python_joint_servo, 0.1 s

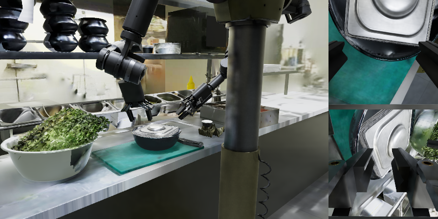R joints -24 96 -51 -78 -38 26 24, 351 16 161, 22 77 -60, -7 62 78, 23. L joints -100 -69 134 -109 -34 84 12, 362 250 163, 4 -34 -94, -87 -48 14, 78. Camera -590 922 444, 75 -63 -19, -65 -76 0
right.servo_j([-0.421, 1.672, -0.887, -1.359, -0.669, 0.452, 0.414])
right.gripper.move(0.023)
left.servo_j([-1.739, -1.207, 2.344, -1.899, -0.588, 1.465, 0.208])
left.gripper.move(0.078)

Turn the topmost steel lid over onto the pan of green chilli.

right.gripper.move(0.024)
left.servo_j([-1.685, -1.190, 2.392, -1.892, -0.585, 1.360, 0.302])
